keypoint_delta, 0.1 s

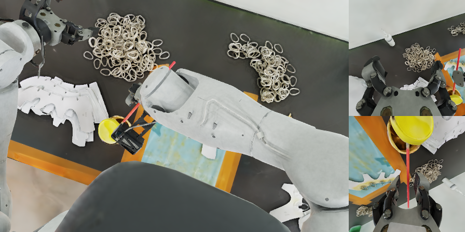R -81 945 204, -31 94 14, -74 -33 58, 37. L -223 829 387, 46 61 64, 80 2 -60, 120. Camera 1038, 0 98 18, 100 0 0

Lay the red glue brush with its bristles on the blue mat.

R500500500496498503504502497
